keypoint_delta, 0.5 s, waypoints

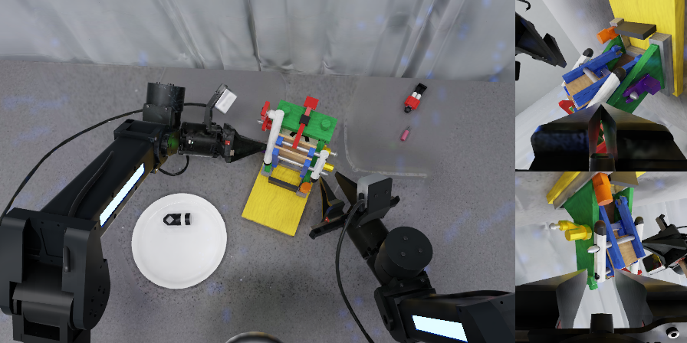R 129 630 185, -43 26 87, -89 -26 -36, 32. L 3 641 254, 95 31 2, -27 79 55, 0. Camera 768, 0 95 31, 100 0 0

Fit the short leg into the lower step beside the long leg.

R528490530416467464479478479 L500500500499504502501496498
